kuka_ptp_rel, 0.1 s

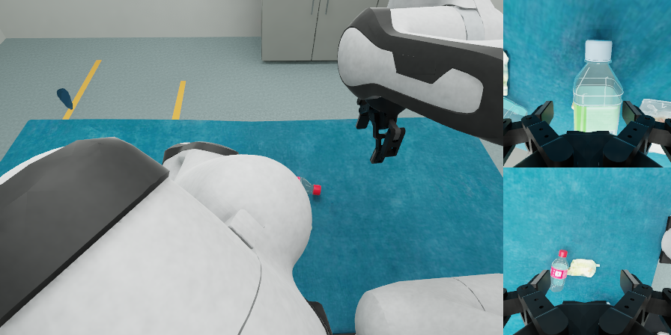R joints 1 -40 1 -153 0 113 44, 339 -238 313, 2 0 -100, -100 -4 -2, 85. L joints 54 -36 -92 -169 56 200 8, 301 44 60, 46 3 -89, -37 92 -16, 85. Camera -86 9 772, 63 -2 -77, -5 -100 -1

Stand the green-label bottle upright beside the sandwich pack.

L: PTP_REL {A1 0.44, A2 -1.42, A3 -0.66, A4 0.02, A5 -0.48, A6 1.53, A7 -0.24}
